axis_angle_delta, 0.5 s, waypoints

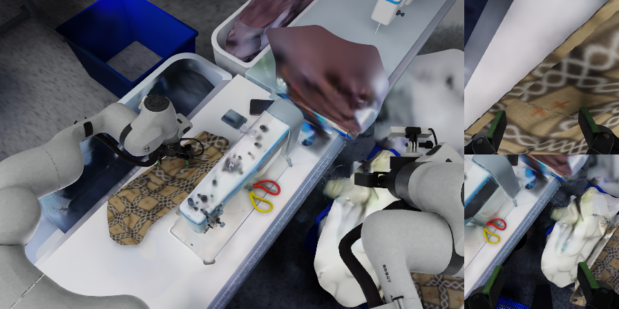R 351 -343 409, 51 1 -86, -3 -100 -2, 86. L 600 205 48, -1 1 -100, -3 -100 -1, 86. Camera -1 13 1161, 49 -1 -87, -3 -100 0

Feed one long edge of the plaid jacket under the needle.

left position: 1.2 -1.0 -1.6; rotation: -0.11 -0.19 0.98 3.7
